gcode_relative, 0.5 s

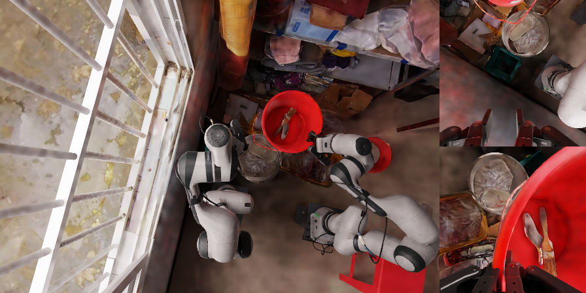R 393 -13 836, 12 30 -94, 42 85 33, 5. L 244 414 1054, 2 -1 -100, -85 -53 -1, 34. Camera 138 382 2176, 9 3 -100, 22 -98 -1

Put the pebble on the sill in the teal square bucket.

T1 G91 G1 X0.0 Y0.0 Z0.0 A0.0 B0.0 C0.0 S0.0
T2 G91 G1 X-46.7 Y57.8 Z3.5 A0.9 B0.2 C-8.7 S34.9
